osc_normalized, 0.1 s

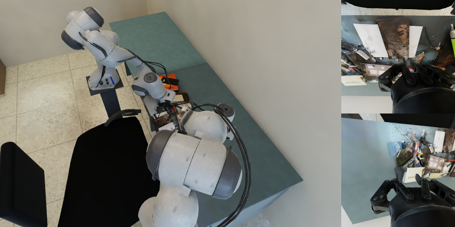R 355 -215 121, 0 20 -98, 0 98 20, 62. L 280 117 24, 30 1 -95, -2 100 0, 23. Camera -52 -705 1112, 24 58 -78, 92 -38 0

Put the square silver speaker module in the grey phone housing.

[0.000, 0.000, 0.000, 0.000, 0.000, 0.000, -0.41, -0.001, -0.001, -0.011, 0.000, 0.000, 0.000, 0.49]
